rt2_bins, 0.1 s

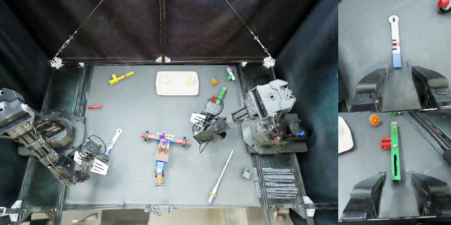R 92 -234 46, 72 -42 -55, -46 -89 7, 35. L -87 267 29, 62 -29 -73, -43 -90 -1, 36. Camera -319 -5 974, 41 -2 -91, -2 -100 2

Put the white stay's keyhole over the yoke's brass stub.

0 128 128 128 128 128 128 108 129 128 127 128 128 128 108
